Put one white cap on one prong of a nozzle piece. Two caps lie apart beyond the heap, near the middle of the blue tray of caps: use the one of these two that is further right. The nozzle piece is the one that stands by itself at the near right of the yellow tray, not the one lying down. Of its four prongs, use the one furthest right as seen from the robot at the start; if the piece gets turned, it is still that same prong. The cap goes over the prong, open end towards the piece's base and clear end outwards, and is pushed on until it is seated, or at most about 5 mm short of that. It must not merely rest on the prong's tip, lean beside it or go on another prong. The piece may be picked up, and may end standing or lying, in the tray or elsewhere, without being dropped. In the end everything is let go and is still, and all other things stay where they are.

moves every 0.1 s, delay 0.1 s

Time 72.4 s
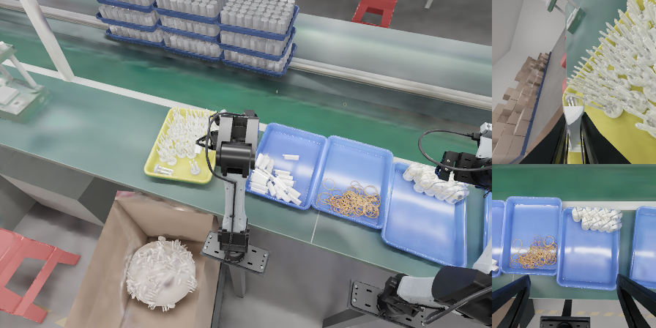C558 R634657344512587548596503471098 L457701403403523511525578557016

L499483499506500504500
L499483499506500504500
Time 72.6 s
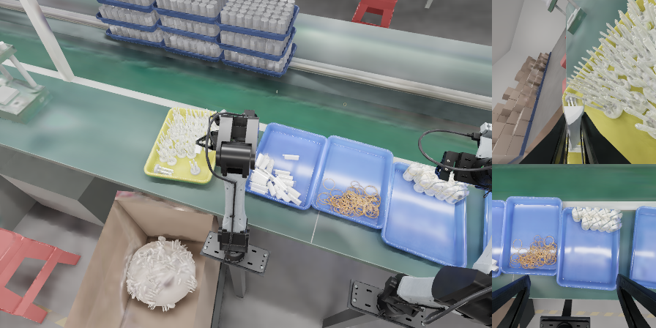C558 R634657344512587548596503471098 L457700402403522511525577558016

L500484500505500503500
L500490500503500502500
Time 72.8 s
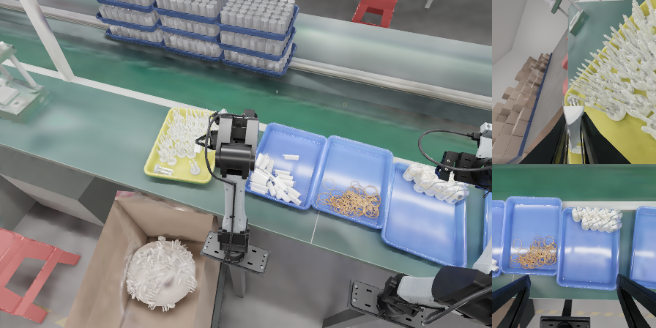C558 R634657344512587548596503471098 L456697402403520512523576561016

L500496500
hold
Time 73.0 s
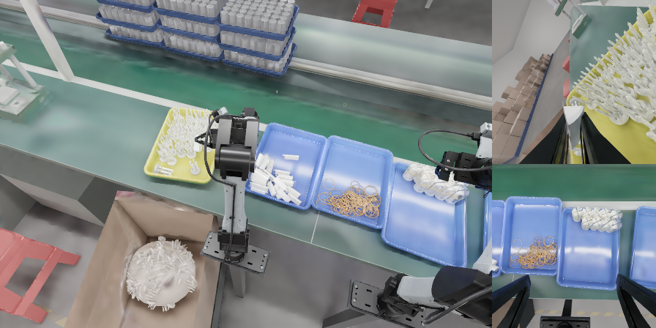C558 R634657344512587548596503471098 L456696402403519512522575562016

hold
hold
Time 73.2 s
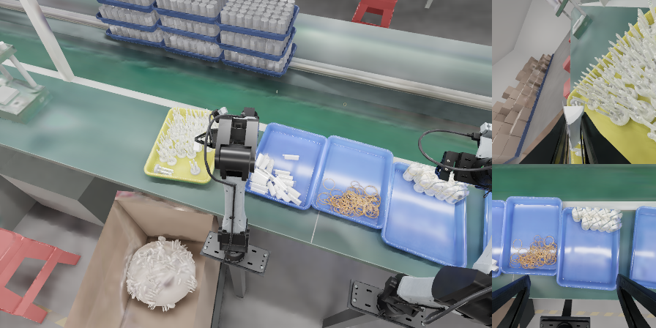C558 R634657344512587548596503471098 L456696402403519512522575562016

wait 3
L500505493498500499500
L500507488
L500507488
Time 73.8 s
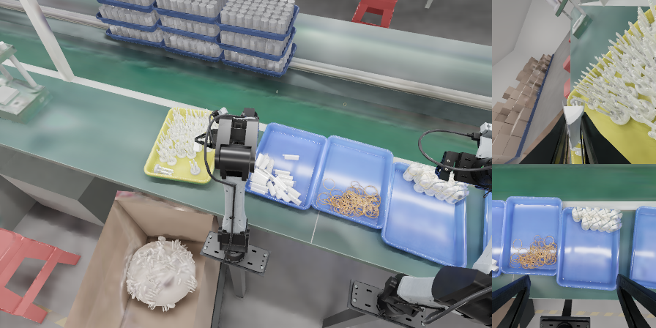C558 R634657344512587548596503471098 L456697401402519512522577560016

L500505490
L500504492502499498500
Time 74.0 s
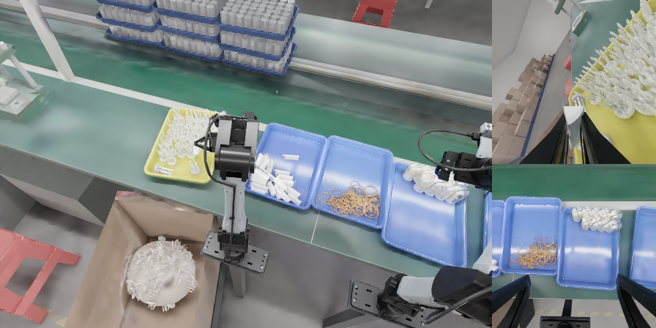C558 R634657344512587548596503471098 L456698399402519511522578559016

L499504492503499497500
L500503494503499497500
